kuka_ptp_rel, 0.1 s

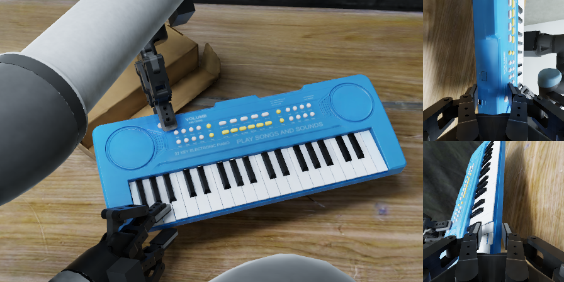R joints -136 -54 123 -195 -153 114, 449 61 121, 81 -46 -37, -51 -23 -83, 30. L joints -197 -40 52 -58 -121 64, 610 70 143, -72 -32 -62, -58 -21 78, 40. Camera 86 -22 794, 60 3 -80, 5 -100 0

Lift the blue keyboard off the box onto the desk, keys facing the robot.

R: PTP_REL {A1 0.42, A2 -0.58, A3 -0.48, A4 4.35, A5 -0.71, A6 3.65}
R: GRIP(29.4)
L: PTP_REL {A1 -0.40, A2 0.32, A3 -0.62, A4 0.83, A5 0.61, A6 1.02}
L: GRIP(3.0)
